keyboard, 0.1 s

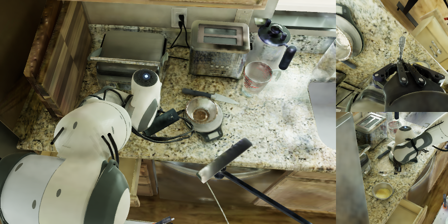R -91 941 509, -6 99 9, -85 0 -53, 8. Camera 1040, -1 86 51, 100 1 0

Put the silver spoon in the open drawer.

> a13 r1 s7 q1 x8
